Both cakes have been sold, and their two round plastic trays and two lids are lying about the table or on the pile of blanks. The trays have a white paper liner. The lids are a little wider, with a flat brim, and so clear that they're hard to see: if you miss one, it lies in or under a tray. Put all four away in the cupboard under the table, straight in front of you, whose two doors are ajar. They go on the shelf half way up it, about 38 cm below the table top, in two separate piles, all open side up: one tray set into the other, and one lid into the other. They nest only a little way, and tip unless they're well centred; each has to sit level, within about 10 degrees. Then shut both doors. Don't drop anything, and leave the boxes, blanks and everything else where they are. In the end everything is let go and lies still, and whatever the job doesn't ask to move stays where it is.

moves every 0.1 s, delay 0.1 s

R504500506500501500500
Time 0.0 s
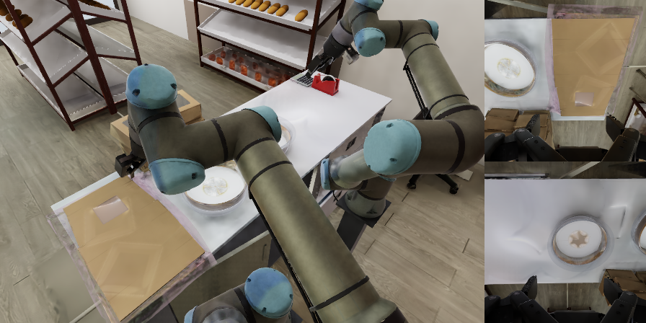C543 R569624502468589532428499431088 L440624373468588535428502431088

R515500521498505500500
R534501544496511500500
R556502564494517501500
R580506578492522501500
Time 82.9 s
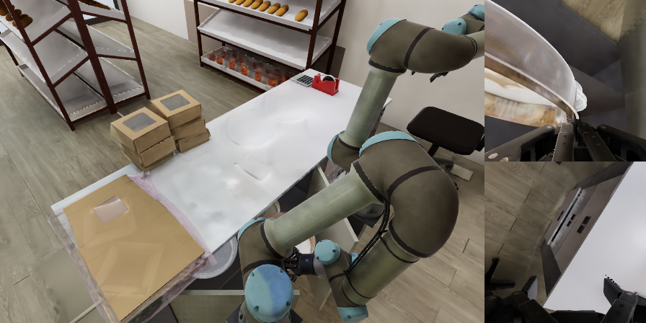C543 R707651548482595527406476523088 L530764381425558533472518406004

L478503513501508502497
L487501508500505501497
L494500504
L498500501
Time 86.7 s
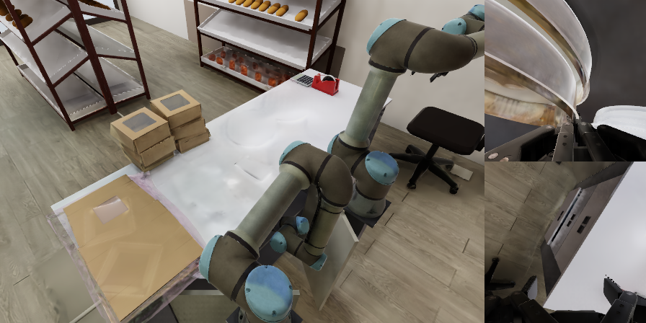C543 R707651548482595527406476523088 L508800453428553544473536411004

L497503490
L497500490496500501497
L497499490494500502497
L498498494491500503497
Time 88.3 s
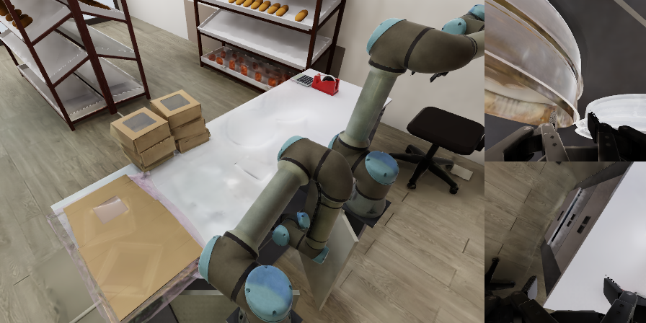C543 R707651548482595527406476523088 L507800450425557534471518406044

L504457493
L511446480
L516453470500501500500
L521458462
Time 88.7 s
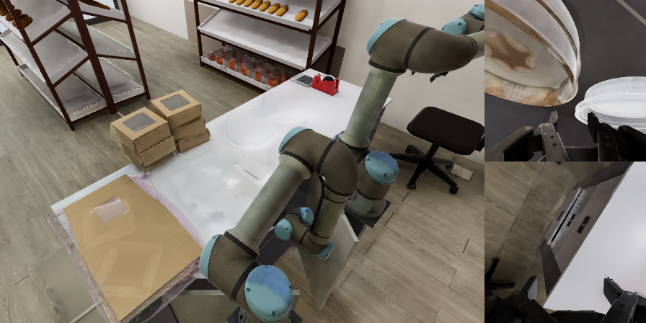C543 R707651548482595527406476523088 L509786446425557534471518406044

L521458461500502500500
L522459460
L522459460
L522459460
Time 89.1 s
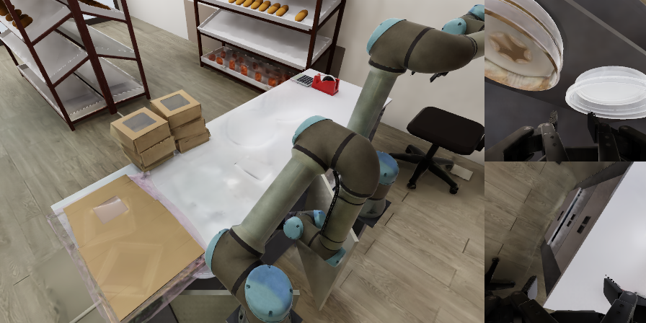C543 R707651548482595527406476523088 L517772432425557535470518406044

L521459460500501501500
L521459460
L521459461500502500500
L523458463498501499460
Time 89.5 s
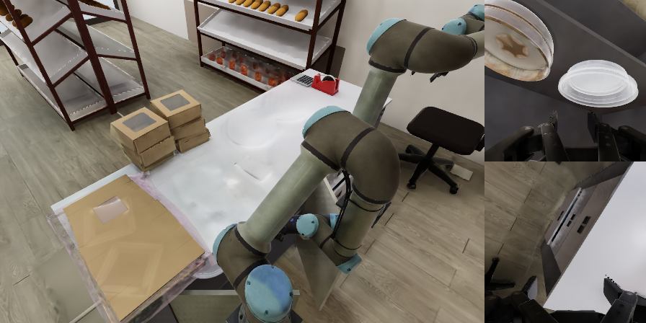C543 R707651548482595527406476523088 L527755417425556536469518407044

L523457465497501498460
L525455469494499497460
L525454472493499497472
L527452477491498496487
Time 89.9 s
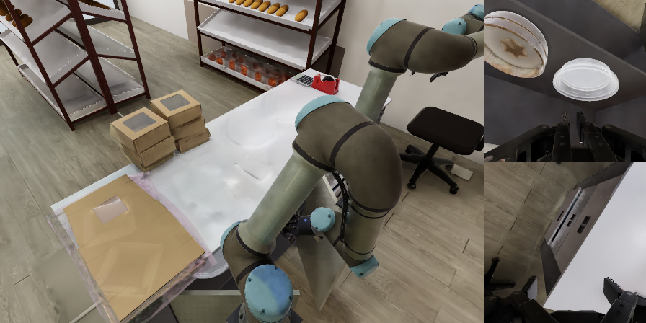C543 R707651548482595527406476523088 L536739405427560532469513406004

L531452481490498494500
L532451482489497493500
L532452482489497494500
L521469489494498496500
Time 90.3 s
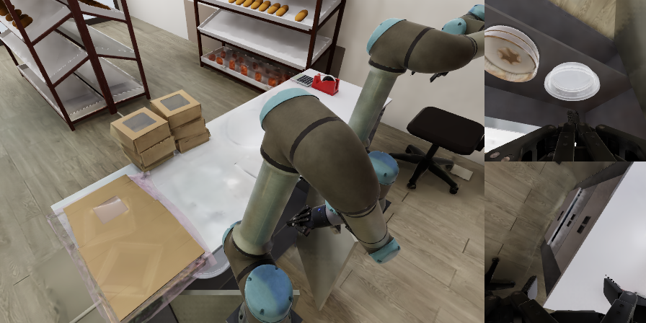C543 R707651548482595527406476523088 L545724399430568523473504404001

L509487496497499498500
hold
hold
hold
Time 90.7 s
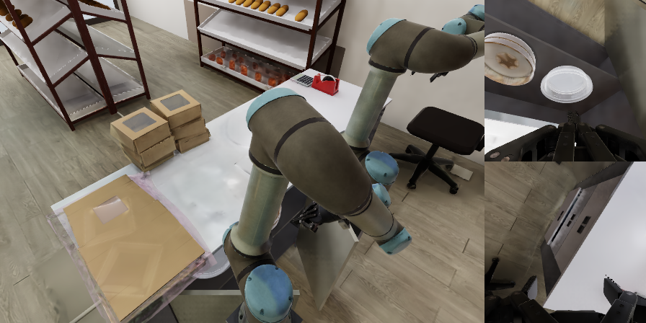C543 R707651548482595527406476523088 L549718397432571519474500403001

hold
L519502504500506500500
L567508510500521499500
L627517510500540499500
L600514504500531499500
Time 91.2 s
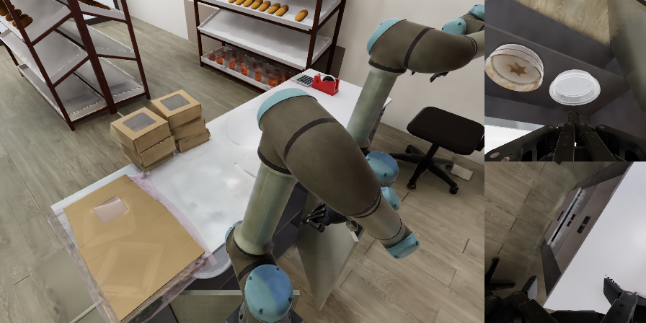C543 R707651548482595527406476523088 L563720399436571529459500409001

L611517490500534500500
L612518479501533501500
L598516480501529501500
L554510484501516501500
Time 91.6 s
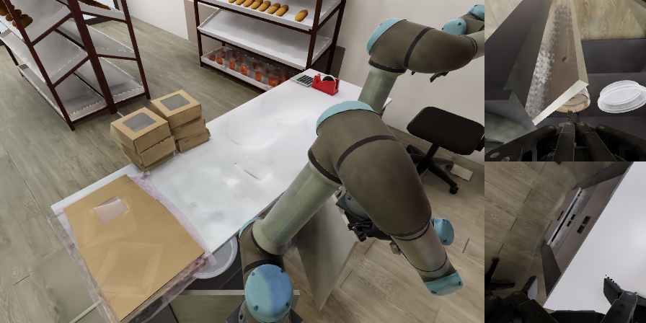C543 R707651548482595527406476523088 L606726395455571554424501435001

L518504493500506500500
L515503494500505500500
hold
hold
